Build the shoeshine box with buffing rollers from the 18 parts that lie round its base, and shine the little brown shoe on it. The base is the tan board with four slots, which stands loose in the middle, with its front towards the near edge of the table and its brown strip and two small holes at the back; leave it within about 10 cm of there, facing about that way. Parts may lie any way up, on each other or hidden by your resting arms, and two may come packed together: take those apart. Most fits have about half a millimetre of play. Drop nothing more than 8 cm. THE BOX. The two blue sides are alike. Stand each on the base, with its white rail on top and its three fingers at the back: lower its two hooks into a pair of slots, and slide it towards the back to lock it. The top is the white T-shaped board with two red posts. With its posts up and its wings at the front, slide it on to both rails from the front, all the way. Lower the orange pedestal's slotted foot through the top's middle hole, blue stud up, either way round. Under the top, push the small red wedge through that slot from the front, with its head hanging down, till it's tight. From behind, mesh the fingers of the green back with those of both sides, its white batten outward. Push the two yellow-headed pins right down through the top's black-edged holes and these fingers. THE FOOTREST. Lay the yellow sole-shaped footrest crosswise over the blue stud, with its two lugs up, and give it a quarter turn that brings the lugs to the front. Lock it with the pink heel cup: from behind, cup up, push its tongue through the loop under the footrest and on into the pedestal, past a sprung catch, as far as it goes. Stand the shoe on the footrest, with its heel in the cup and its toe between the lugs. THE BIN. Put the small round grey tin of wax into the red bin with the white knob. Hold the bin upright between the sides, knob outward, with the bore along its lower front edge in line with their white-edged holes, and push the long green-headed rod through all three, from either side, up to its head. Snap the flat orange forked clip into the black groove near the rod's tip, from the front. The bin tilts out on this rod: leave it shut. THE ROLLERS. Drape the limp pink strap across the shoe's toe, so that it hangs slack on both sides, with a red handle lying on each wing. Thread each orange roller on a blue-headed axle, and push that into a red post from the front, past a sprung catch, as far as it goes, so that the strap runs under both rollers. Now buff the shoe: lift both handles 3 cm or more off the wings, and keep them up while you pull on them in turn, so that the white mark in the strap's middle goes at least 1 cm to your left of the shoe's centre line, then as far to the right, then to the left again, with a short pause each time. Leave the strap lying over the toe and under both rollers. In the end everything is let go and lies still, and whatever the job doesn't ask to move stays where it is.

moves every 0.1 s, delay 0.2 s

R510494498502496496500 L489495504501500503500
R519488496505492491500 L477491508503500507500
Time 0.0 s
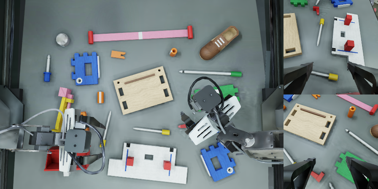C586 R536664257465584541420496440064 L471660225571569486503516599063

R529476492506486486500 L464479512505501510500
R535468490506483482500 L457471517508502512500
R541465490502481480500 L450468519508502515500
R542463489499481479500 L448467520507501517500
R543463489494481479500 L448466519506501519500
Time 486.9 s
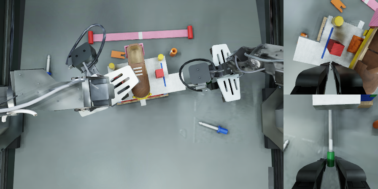C586 R546673273477597490515493401015 L487649259519598510416521449000

L498510497
L498509498
L498510497
L498510497
L498510497
L498510497
L498510497
L498510497
L498510497
L498510497
L498510497
L498509497
L498509498
L498506498
L498504499
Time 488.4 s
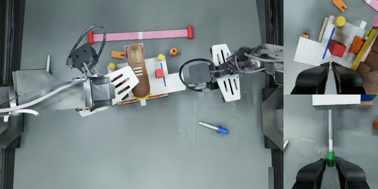C586 R546673273477597490515493401015 L487650259518598509416520449000

L498504499
L499503499
L499503499
L499502499
L499502499
L499502499
L499502499
L499508499
L498515499
L495516499
L493514498499500503500
L492513498499500504500
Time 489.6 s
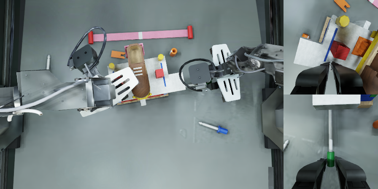C586 R546673273477597490515493401015 L486653259517598509416519449000

L490515497499500506500
L489517497499500506500
L488519497499500507500
L488518497499500507500
L488518498499500507500
L489518497499501506500
L488518498499500507500
L489518497499500506500
L488518497499501507500
L489518497499500507500
L488518497499500507500
R498501499501500501506 L488518497499501507500
R496502498501501501500 L489518497499501506500
R495503497502502501500 L488519497499500507500
R495504495 L488519498499500507500
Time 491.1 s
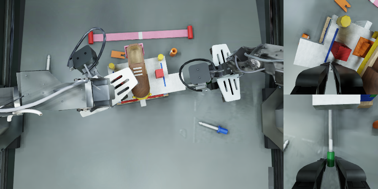C586 R545673273476597491515494401015 L486653259518598509416520449000

R494502495505501503500 L489518497499501506500
R495501496508500505500 L488518497499500507500
R494500496511500506500 L488519497499500507500
R496499497508499505500 L488518497499501507500
R496499497508499506500 L488519497499501507500
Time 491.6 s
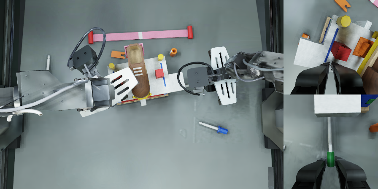C586 R543673273472596498513502401015 L486653259518598509416520449000

R496500497509499508500 L489518497499500506500
R495500497509498508500 L489519497499500507500
R494500496510498508500 L489518497499501506500
R494500495510499509500 L488518498499500506500
R493499495511499510500 L488518498499500507500
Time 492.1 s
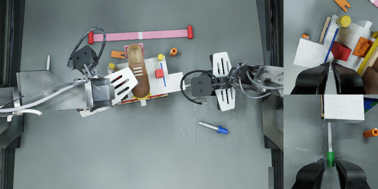C586 R541672273463592510513516402016 L486653259518598509416520449000

R493499495508497511500 L489518497499501506500
R492498495506494513500 L488518498499500507500
R495500496503494510500 L488518497499500507500
R495501496502495510500 L488518498499500507500
R496502495502496510500 L488518497499501507500
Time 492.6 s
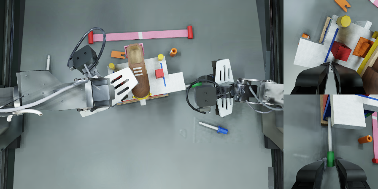C586 R537671271449584520511529405016 L486653259518598509416520449000

R498504496502497507500 L489518497499501506500
R498504496501498507500 L489518497499500506500
R497504495501497509500 L489518497499500507500
R498503496501497507500 L488518497499501507500
R497503495496495507500 L488519497499501507500
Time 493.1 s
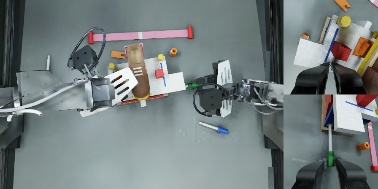C586 R535670271437575519512534407016 L486653259518598509416520449000

R497503494491493508500 L488519498499500507500
R499503494491493507500 L489518497499500506500
R498503493492493507500 L489519497499500507500
R497503492492494508500 L488519497499501507500
R498503492494495506500 L489518497499501506500
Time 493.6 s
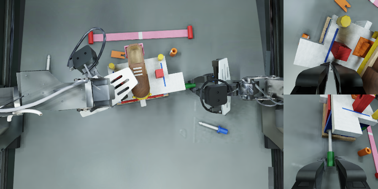C586 R533670270427568510513528405016 L486653259518598509416520449000

R498502492494496506500 L488519497499501507500
R497502493493497505500 L489518497499500506500
R496501494492497506500 L488518497499500507500
R495500494492497506500 L488518497499501507500
R494499494489497507500 L489518497499501506500
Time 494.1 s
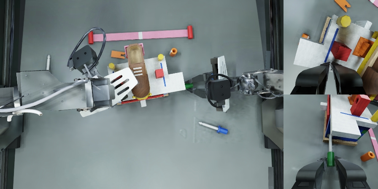C586 R531670270420561501515522403016 L486653259518598509416520449000

R493499494485497508500 L488518498499500507500
R494499494484496508500 L488518497499500507500
R495499495485496508500 L489518497499500506500
R497499495491497505500 L488519498499500507500
R499499494495498503500 L489518497499501506500
